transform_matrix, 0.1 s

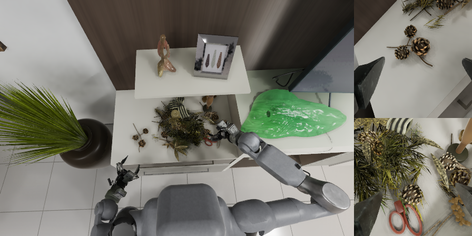R 473 -197 159, 54 39 -75, 68 -72 12, 88. L 303 278 119, 86 -29 -41, -49 -68 -54, 88. Camera 64 25 1258, 40 -1 -91, -3 -100 -1
right matrix: 0.497 0.681 0.537 0.473 0.573 -0.723 0.386 -0.197 0.651 0.116 -0.750 0.159; gripper: 0.088
left matrix: 0.123 -0.493 0.861 0.303 -0.670 -0.681 -0.295 0.278 0.732 -0.541 -0.414 0.119; gripper: 0.088

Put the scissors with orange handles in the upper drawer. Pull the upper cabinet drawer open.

right matrix: 0.484 0.812 0.327 0.448 0.743 -0.578 0.336 -0.214 0.462 0.080 -0.883 0.126
left matrix: 0.072 -0.538 0.840 0.278 -0.790 -0.545 -0.281 0.266 0.609 -0.643 -0.464 0.083; gripper: 0.076
